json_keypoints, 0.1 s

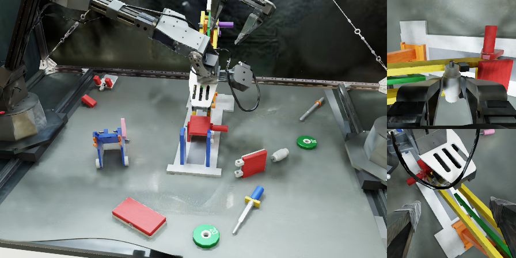R 119 -51 278, -35 45 -82, 46 85 27, 66. L 90 -3 106, 50 -1 -87, -87 -1 -50, 21. Camera -745 -87 587, 82 11 -56, 13 -99 0
{"right": {"points": [161.2, -104.8, 377.1, 99.3, -87.7, 267.0, 138.6, -14.6, 289.9]}, "left": {"points": [30.0, -2.5, 210.4, 71.7, -3.5, 96.1, 107.6, -3.2, 116.6]}}

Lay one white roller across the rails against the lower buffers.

{"right": {"points": [161.2, -104.9, 377.3, 99.2, -88.0, 267.1, 138.9, -14.4, 290.2]}, "left": {"points": [30.0, -2.5, 210.4, 59.8, -3.5, 89.2, 119.5, -3.2, 123.5]}}
